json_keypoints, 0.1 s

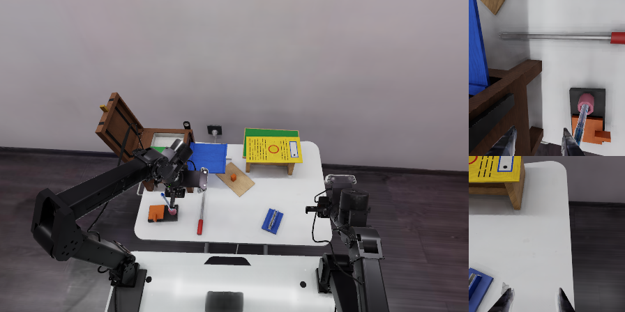R 200 -305 229, 74 0 -67, 0 -100 0, 30. L 261 157 189, 29 -5 -96, -96 3 -29, 34. Camera -185 -49 1007, 57 4 -82, 3 -100 -2
{"right": {"points": [111.4, -305.6, 309.7, 200.2, -280.6, 229.1, 200.2, -330.2, 229.0]}, "left": {"points": [226.8, 163.2, 303.9, 235.8, 157.5, 181.4, 287.2, 156.1, 197.0]}}

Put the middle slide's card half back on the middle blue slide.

{"right": {"points": [111.3, -305.4, 309.6, 200.2, -280.2, 229.0, 200.3, -330.3, 229.0]}, "left": {"points": [221.2, 100.7, 288.2, 268.5, 95.5, 174.8, 312.6, 97.3, 205.9]}}
